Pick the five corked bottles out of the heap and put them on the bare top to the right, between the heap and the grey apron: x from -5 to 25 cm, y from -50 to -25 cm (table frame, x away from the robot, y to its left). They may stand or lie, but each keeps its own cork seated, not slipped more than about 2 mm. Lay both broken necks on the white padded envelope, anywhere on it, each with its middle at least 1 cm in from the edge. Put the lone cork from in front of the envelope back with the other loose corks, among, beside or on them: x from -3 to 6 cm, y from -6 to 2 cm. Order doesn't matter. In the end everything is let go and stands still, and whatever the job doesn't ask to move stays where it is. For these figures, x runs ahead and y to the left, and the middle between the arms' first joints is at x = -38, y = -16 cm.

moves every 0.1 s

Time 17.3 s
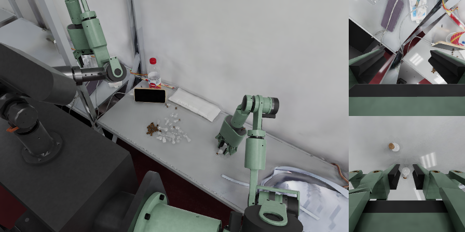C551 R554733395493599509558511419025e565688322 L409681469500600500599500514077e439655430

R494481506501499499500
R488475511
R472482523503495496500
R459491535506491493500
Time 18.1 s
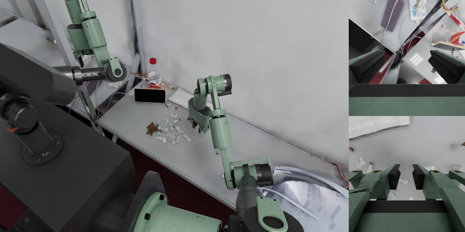C551 R525725419506597522575510434025e546679338 L409681469500600500599500514077e439655430

R450499539505490491500
R451498540505490491500
R458503534504493493500
R465508528503496496500
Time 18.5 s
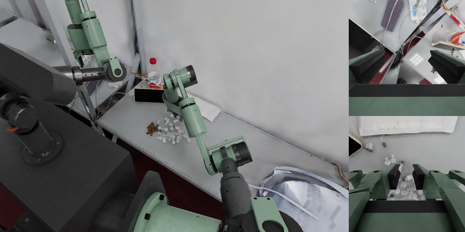C551 R505726434514594530583505444025e532671346 L409681469500600500599500514077e439655430

R481511515
R495513504
R499508500
R500502500
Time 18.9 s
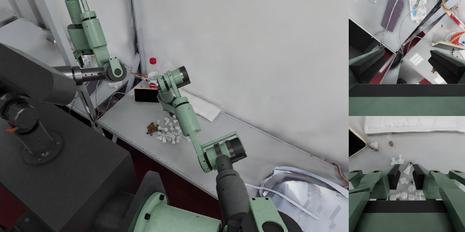C551 R502729437515594532584505446025e528670347 L409681469500600500599500514077e439655430

hold
hold
R499503499
R498506499
R499510499
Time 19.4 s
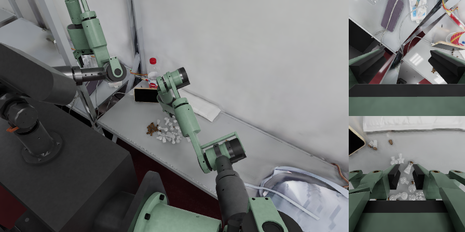C551 R502731437515594532584505446025e528670346 L409681469500600500599500514077e439655430

R501512499
R501511499
R500508500
R500505500
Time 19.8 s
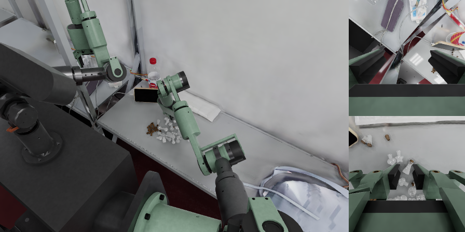C551 R502734437515594531584505445025e528671345 L409681469500600500599500514077e439655430

R500503500
hold
hold
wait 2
R500499500500500500495
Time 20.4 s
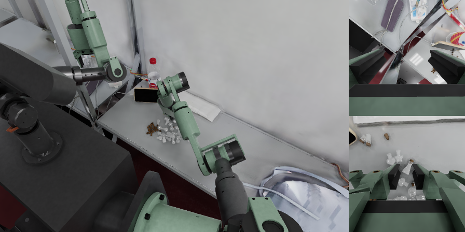C551 R502735437515594531584505445025e528672345 L409681469500600500599500514077e439655430

R500499500500500500495
R500499500500500500494
R500499500500500500494
R500500500500500500495
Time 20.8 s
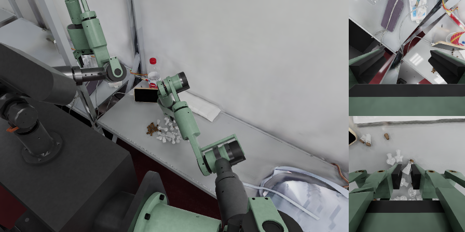C551 R502735437515594531584505445016e528672345 L409681469500600500599500514077e439655430

R500500500500500500494
R500499500500500500494
R500499500500500500495
R500500500500500500495
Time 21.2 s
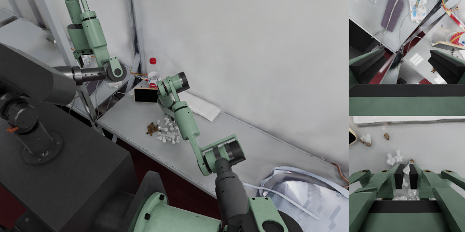C551 R502735437515594531584505445011e528672345 L409681469500600500599500514077e439655430

R500500500500500500495
R500497500500500500495
R500493500500500500496
R500488500
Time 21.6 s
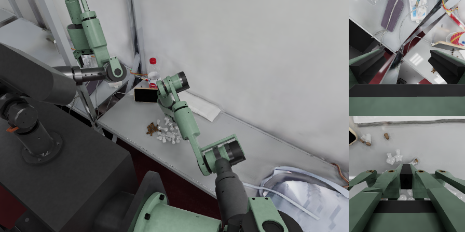C551 R502734436515594531584505445000e528672345 L409681469500600500599500514077e439655430

R500484500
R500500500
R500500500
R500495500500500500507
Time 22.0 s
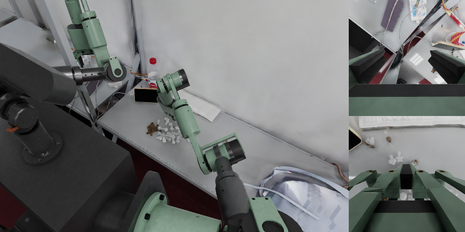C551 R502732436515594531584505445000e528671346 L409681469500600500599500514077e439655430

R500498500
hold
hold
R502499500497485496523
R503499501493469492523
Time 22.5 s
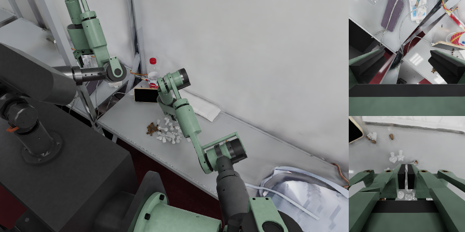C551 R502731436513594530592499460011e529670347 L409681469500600500599500514077e439655430

R504499501492463491518
R503498501492458491500
R503498501493457491500
R503498502493457491500
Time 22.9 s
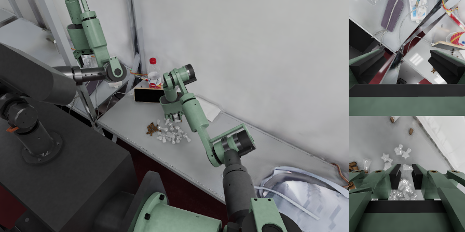C551 R503731436509596526595484526022e535666350 L409681469500600500599500514077e439655430

R503499501493457492500
R503499501494457492500e504494504
R503499501495456493500e500497501
R503499501495457494500
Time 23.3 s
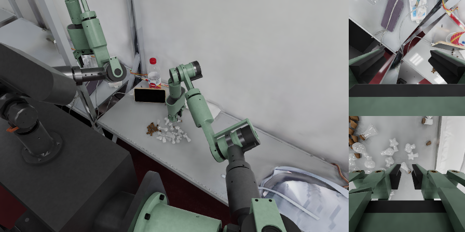C551 R504730437504598522553480582022e537663352 L409681469500600500599500514077e439655430

R503499500496457494500
R503500500496457494500
R504501501497469496500
R505502501499482498500
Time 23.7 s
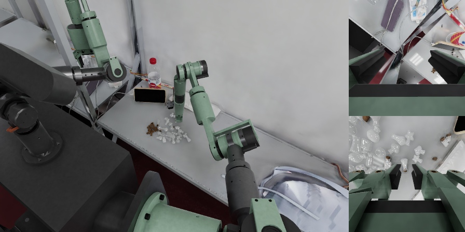C551 R506731437500598518500482598022e537662353 L409681469500600500599500514077e439655430

R503501501500492499500
hold
hold
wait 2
R500503500
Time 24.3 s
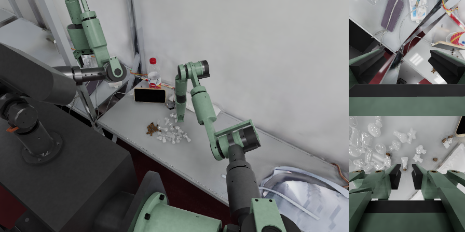C551 R507731437500598518496482598022e537662352 L409681469500600500599500514077e439655430

R500507499
R500510500
R500512500
R500511499
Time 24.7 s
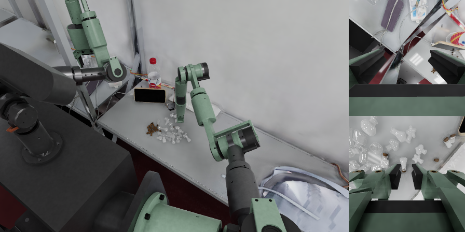C551 R507734438500598518497482598022e537662352 L409681469500600500599500514077e439655430

R500508500
R500505500e493503498
R500503500e493503498
R499502499
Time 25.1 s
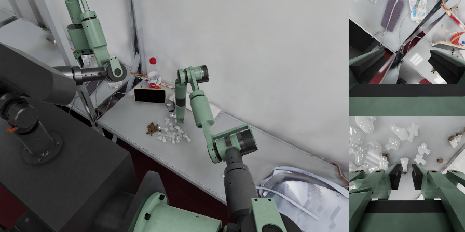C551 R507736438500598518496482598022e535664351 L409681469500600500599500514077e439655430

hold
hold
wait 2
R500500500500500500495
R500499500500500500495
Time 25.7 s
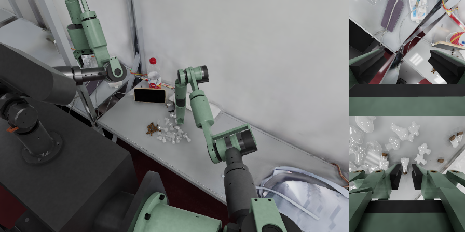C551 R507736438500598518496482598019e535664351 L409681469500600500599500514077e439655430

R500499500500500500495
R500500500500500500494
R500500500500500500495
R500500500500500500494
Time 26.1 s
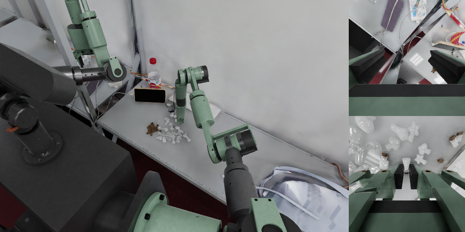C551 R507736438500598518496482598011e535664351 L409681469500600500599500514077e439655430

R500500500500500500495
R500499500500500500495
R500500500500500500495
R500500500500500500495
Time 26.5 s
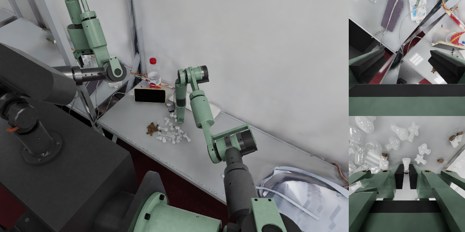C551 R507736438500598518496482598010e535664351 L409681469500600500599500514077e439655430

R500497500500500500495
R500494500500500500507
R500487500
R500483500
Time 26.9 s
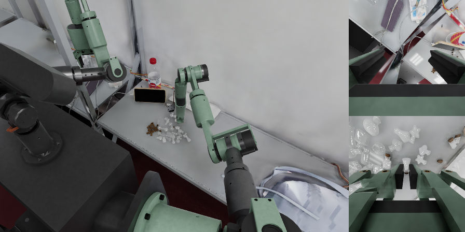C551 R507734437500598518496482598010e536664351 L409681469500600500599500514077e439655430

R510480496
R520478492
R539488483500503500500
R554497476500504500500
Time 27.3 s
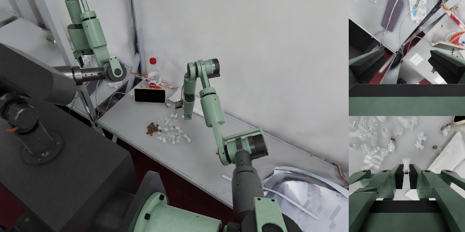C551 R519725433500598519498481598010e545666349 L409681469500600500599500514077e439655430

R561500473499504500500e535524477
R562501472499505500500e533522475
R559504473500505500500
R557505474500504500500
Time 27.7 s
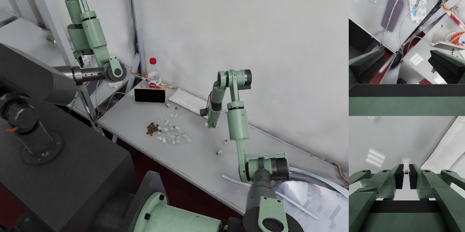C551 R544726422501598518504482598010e560675339 L409681469500600500599500514077e439655430

R540513482
R524521490
R510520495
R503516497
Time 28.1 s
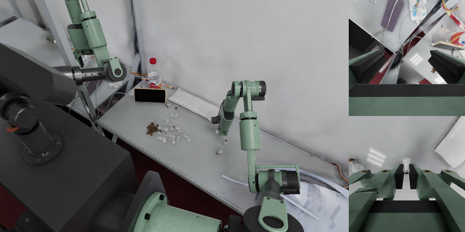C551 R554733418502598518506482598010e566679333 L409681469500600500599500514077e439655430

R500510499
R500507500e493505498
R500503501e493503499
hold
